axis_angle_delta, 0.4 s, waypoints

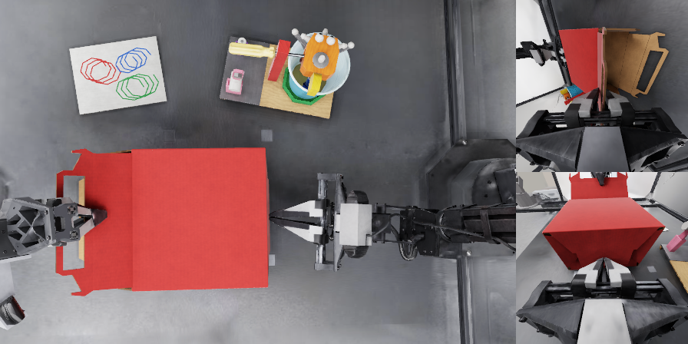R -28 -93 63, 5 94 -32, 100 -5 2, 0. L -19 168 156, 9 -72 -69, -2 69 -73, 4. Camera 1 -9 867, 6 -7 -100, -2 -100 7

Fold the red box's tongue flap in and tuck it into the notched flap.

right position: 0.0 2.4 0.1; rotation: 0.97 0.22 0.03 2.7
left position: 0.0 0.4 -0.8; rotation: 0.97 0.02 0.24 1.6; gripper: 0.0
